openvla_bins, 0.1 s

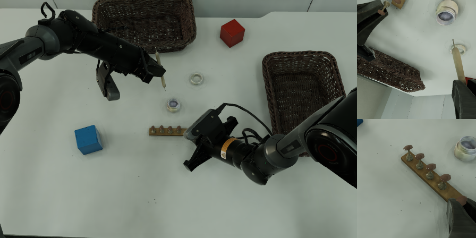R 37 40 779, -54 -19 82, 69 -65 31, 7. L -49 -115 744, 71 22 67, -44 -61 66, 8. Camera 751, -3 -45 -90

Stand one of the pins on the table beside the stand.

133 137 126 128 136 142 6 128 128 128 128 128 128 0
